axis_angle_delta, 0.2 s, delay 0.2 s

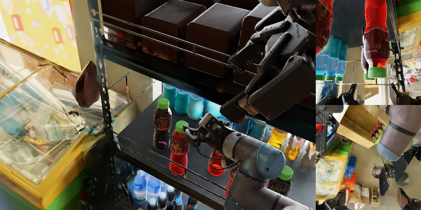R 255 -17 739, 49 34 -80, -61 79 -4, 88. L 599 -319 262, 95 -7 -32, 8 100 1, 59. Camera 65 233 965, 61 -47 -63, -61 -79 0

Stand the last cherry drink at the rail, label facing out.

right position: 0.0 0.0 0.0
left position: -2.9 -1.8 -0.3; rotation: 0.02 0.02 1.00 2.3; gripper: 5.9
